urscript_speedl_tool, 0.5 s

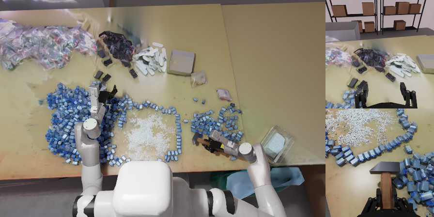R 234 1217 286, -65 68 34, 47 0 88, 24. L -292 1026 535, 11 26 96, 99 -3 -11, 70. Camera 1291, 0 93 38, 100 0 0

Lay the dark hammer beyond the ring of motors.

speedl(in_tool([0.019, 0.010, 0.010, -0.02, -0.01, 0.00]), a=5) # right
rq_move(254) # right
speedl(in_tool([0.000, 0.000, 0.000, 0.00, 0.00, 0.00]), a=5) # left
rq_move(0) # left
